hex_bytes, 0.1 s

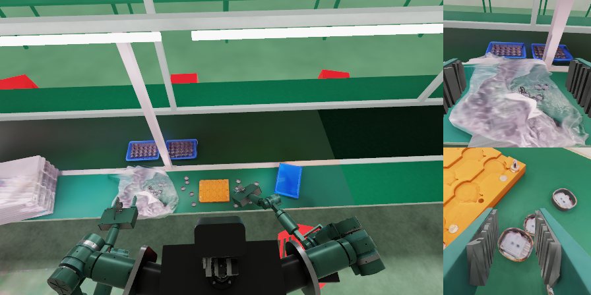R 86 1395 639, -43 68 59, 81 -1 59, 28. L -483 1156 478, -3 36 93, 100 -4 5, 80. Camera 1440, 0 82 57, 100 1 0

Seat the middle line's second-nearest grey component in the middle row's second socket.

8E272A83B82F7FE7CEFFF800800800800800800025
